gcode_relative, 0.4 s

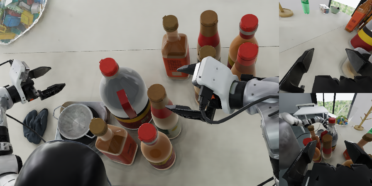R 248 -109 276, 19 94 -30, 98 -19 1, 72. L 351 262 84, 65 -65 -41, -63 -75 19, 82. Camera 8 -181 840, 37 23 -90, 13 -97 -19

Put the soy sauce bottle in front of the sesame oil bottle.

T1 G91 G1 X-2.3 Y1.8 Z-0.7 A0.0 B0.1 C0.5 S72.3
